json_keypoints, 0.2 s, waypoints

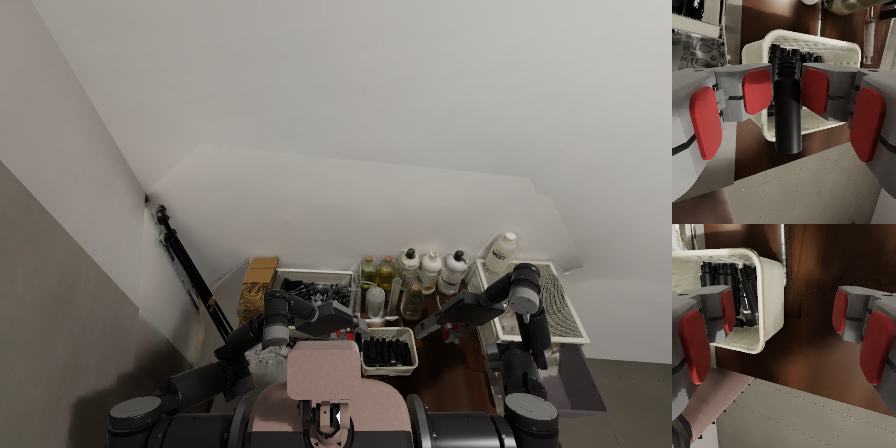R 355 -334 154, 4 37 -93, 0 -93 -37, 95. L 354 -84 157, 13 -54 -83, 2 -84 55, 17. Camera -126 -27 1223, 69 2 -73, 0 -100 -2
{"right": {"points": [350.2, -378.1, 265.1, 355.5, -280.5, 174.9, 355.0, -387.3, 132.4]}, "left": {"points": [338.1, -19.6, 256.7, 354.0, -99.9, 167.0, 353.1, -68.6, 146.6]}}

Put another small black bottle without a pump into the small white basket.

{"right": {"points": [349.1, -378.9, 263.8, 353.4, -281.7, 173.0, 353.2, -388.6, 131.2]}, "left": {"points": [326.0, -68.0, 240.1, 343.9, -157.8, 160.5, 343.6, -129.6, 137.1]}}
